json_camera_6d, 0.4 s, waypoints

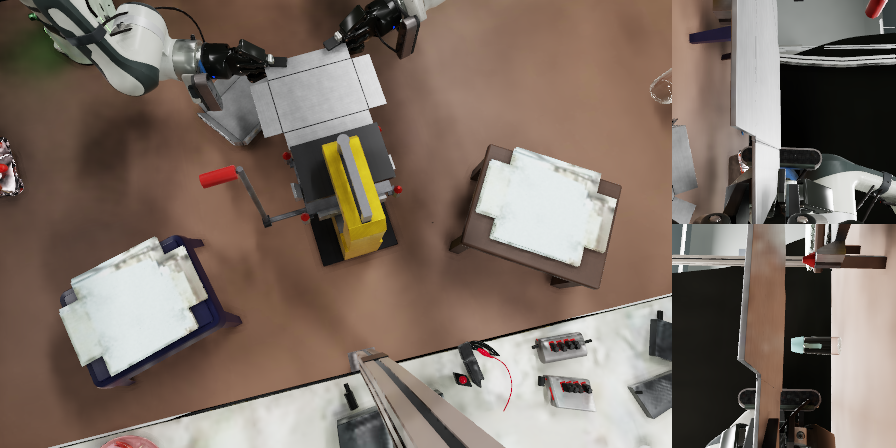R -119 -350 964, 100 4 -4, 3 23 97, 3. L -12 -386 971, -82 56 -12, -1 -22 -98, 24. Camera 1078, 0 -21 -98
{"right": {"position": [-0.119, -0.350, 0.964], "rotation": [-0.051, 0.972, -0.229, 0.025, 0.230, 0.973], "gripper": 0.003}, "left": {"position": [-0.012, -0.386, 0.971], "rotation": [0.568, 0.801, -0.188, -0.009, -0.222, -0.975], "gripper": 0.024}}

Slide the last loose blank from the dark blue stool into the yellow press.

{"right": {"position": [-0.119, -0.350, 0.964], "rotation": [-0.051, 0.972, -0.228, 0.026, 0.230, 0.973], "gripper": 0.000}, "left": {"position": [-0.013, -0.385, 0.972], "rotation": [0.569, 0.800, -0.191, -0.009, -0.226, -0.974], "gripper": 0.024}}
